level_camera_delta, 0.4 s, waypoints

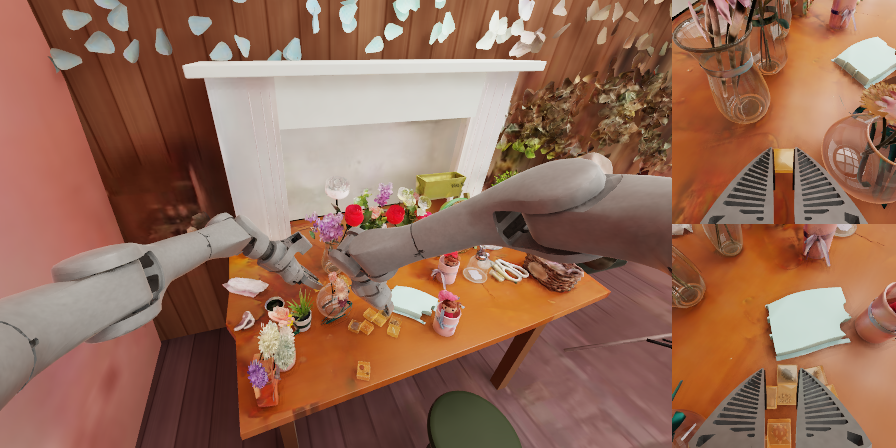R 135 642 544, 29 90 33, 74 0 -67, 42. L -63 647 648, 52 80 30, 50 1 -87, 25. Base. Camera 681, 0 54 84, 100 0 0

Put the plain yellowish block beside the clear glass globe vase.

R501511506501499500502 L502510501500500500495 B500500500
